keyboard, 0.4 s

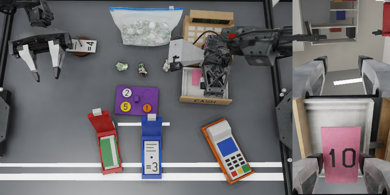R 161 755 280, 0 100 0, 7 0 100, 45. L -259 695 262, 19 16 -97, 98 1 19, 39. Camera 826, -1 96 28, 100 1 0

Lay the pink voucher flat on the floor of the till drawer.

R> f4 x45
